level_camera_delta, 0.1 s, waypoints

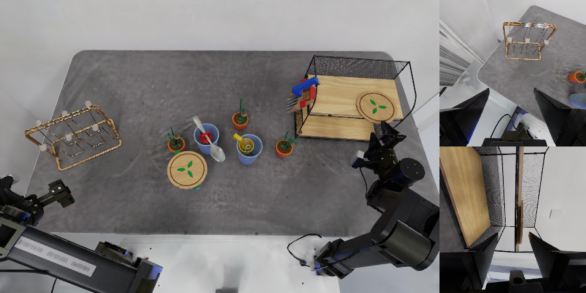R 489 730 383, 8 11 99, 1 -99 11, 60. L -436 636 144, -29 82 49, 87 0 50, 90. Camera 887, -1 91 41, 100 1 0

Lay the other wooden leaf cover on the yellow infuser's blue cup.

R498503499499499501499 L500500500500499500501
